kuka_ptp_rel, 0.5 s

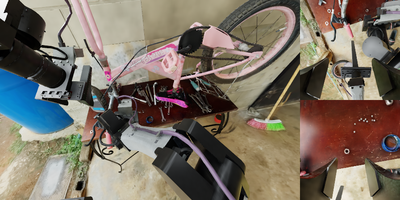R joints 58 126 87 -6 40 33, 361 176 55, 83 12 -55, 14 -99 0, 55. L joints 11 84 109 -88 5 9, 268 274 313, 46 1 -89, 1 -100 0, 87. Camera 54 -2 558, 68 14 -72, 13 -99 -7

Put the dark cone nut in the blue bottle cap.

R: PTP_REL {A1 2.67, A2 7.29, A3 8.47, A4 -1.94, A5 -0.26, A6 1.48}
R: GRIP(54.8)
